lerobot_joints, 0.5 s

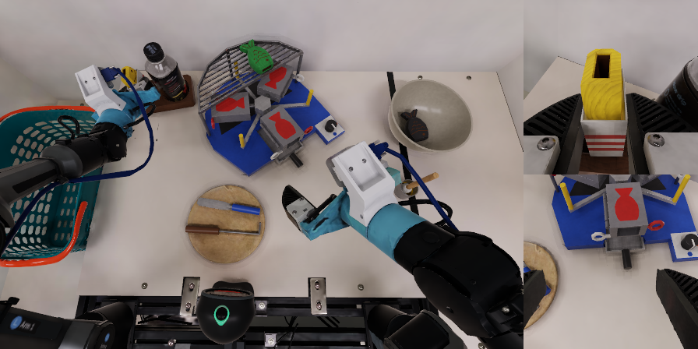R joints 30 60 -42 1 31 -1, 268 -120 173, 60 37 -71, 53 -85 0, 92. L joints -4 114 -57 -15 -27 -8, 537 291 71, 90 9 -43, 22 -94 26, 30. Camera 145 -25 588, 30 0 -95, 1 -100 0
{"right_j1.pos": 30.1, "right_j2.pos": 60.3, "right_j3.pos": -41.5, "right_j4.pos": 0.7, "right_j5.pos": 31.4, "right_j6.pos": -0.6, "right_grip.pos": 99, "left_j1.pos": -3.6, "left_j2.pos": 113.8, "left_j3.pos": -57.1, "left_j4.pos": -14.8, "left_j5.pos": -27.3, "left_j6.pos": -7.6, "left_grip.pos": 32}

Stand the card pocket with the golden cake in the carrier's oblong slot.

{"right_j1.pos": 30.1, "right_j2.pos": 60.3, "right_j3.pos": -41.5, "right_j4.pos": 0.7, "right_j5.pos": 31.4, "right_j6.pos": -0.6, "right_grip.pos": 100, "left_j1.pos": -1.0, "left_j2.pos": 115.2, "left_j3.pos": -57.8, "left_j4.pos": -9.0, "left_j5.pos": -26.4, "left_j6.pos": -11.1, "left_grip.pos": 26}
